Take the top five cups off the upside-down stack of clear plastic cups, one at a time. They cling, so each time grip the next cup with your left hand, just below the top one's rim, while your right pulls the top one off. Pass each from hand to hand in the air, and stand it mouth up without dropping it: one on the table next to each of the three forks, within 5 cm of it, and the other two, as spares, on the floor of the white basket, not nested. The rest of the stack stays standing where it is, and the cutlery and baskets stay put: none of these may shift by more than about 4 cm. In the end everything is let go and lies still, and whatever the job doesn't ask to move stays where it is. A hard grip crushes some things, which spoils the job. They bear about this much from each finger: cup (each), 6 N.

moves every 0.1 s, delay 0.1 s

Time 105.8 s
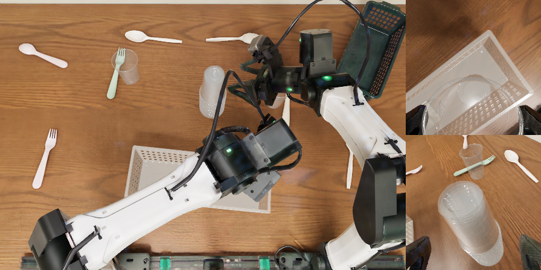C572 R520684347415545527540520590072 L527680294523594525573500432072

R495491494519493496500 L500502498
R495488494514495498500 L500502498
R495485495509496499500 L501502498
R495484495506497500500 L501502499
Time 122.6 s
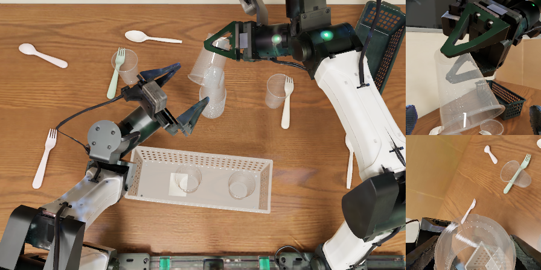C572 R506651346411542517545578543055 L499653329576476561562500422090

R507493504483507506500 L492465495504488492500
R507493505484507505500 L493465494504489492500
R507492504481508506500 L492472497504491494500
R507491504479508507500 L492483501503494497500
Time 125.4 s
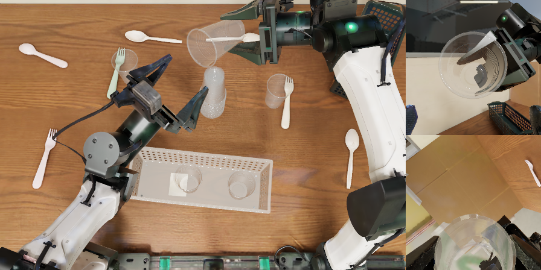C572 R511639346406531514518579442055 L497641327565467568572498430090

R500503501
R500503501
R500503501
R500503501
R500503501
R500502501
R500502500
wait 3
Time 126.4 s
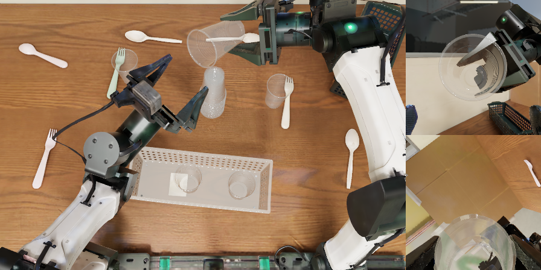C572 R511640346406531513518579441055 L497641327565467568572498430090

hold
L502492505503499497500
L503483510507498495500
L508489516504498495500
L511499519500498497500
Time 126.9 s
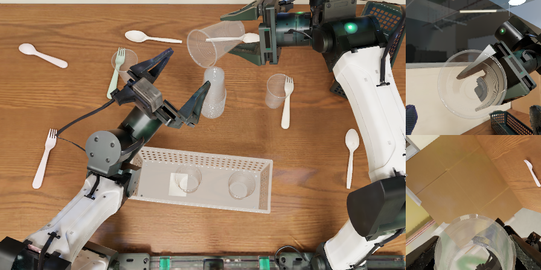C572 R511640346406531513518579441055 L498636329564460566572500431090

L508505514
L506499510498499500500
L506491508
L508487508
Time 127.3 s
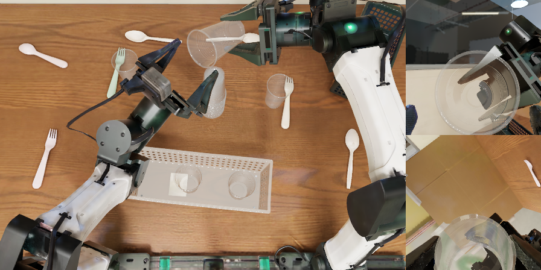C572 R511640346406531513518579441055 L501636333563460567573498431090

L508487507499501501500
L506492506
L505495504498501501500
L504500502
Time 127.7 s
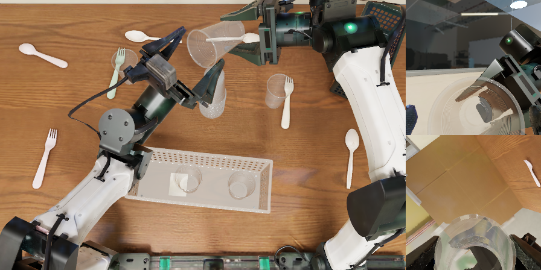C572 R511640346406531513518579442055 L503631335563460567572498431090

L502502501
L501502501
L501503501
L501502501
L501503501
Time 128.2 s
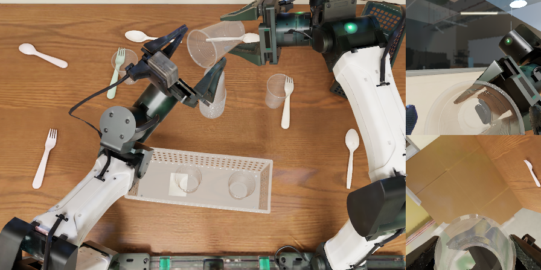C572 R511640346406531513518579442055 L504631336563461567572498431090

hold
hold
hold
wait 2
L500500500500500501481
